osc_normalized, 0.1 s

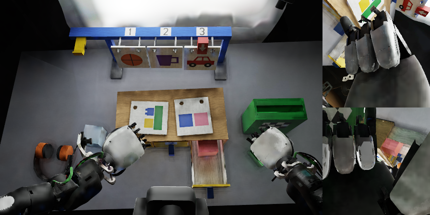R 284 -282 67, -4 8 -100, -88 -48 0, 81, tips 36 129 71, 40 21 79, 26 76 4, 40 74 -8, 53 73 -26. L 295 154 122, -11 -15 -98, 63 -77 5, 69, tips 33 -122 73, 34 -28 77, 20 -73 12, 33 -72 -2, 47 -71 -16. Camera 145 -4 862, 35 6 -93, -1 -100 -7

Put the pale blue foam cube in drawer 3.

[0.000, 0.000, 0.000, 0.000, 0.000, 0.000, -0.80, 0.000, 0.000, 0.000, 0.000, 0.000, 0.000, 0.000, 0.000, 0.000, 0.000, 0.000, 0.000, 0.000, 0.000, 0.000, 0.043, 0.070, 0.022, -0.014, 0.005, 0.100, -0.87, -0.003, -0.012, 0.000, -0.002, 0.010, 0.001, 0.000, 0.000, 0.000, 0.000, 0.000, 0.000, 0.000, 0.000, 0.000]
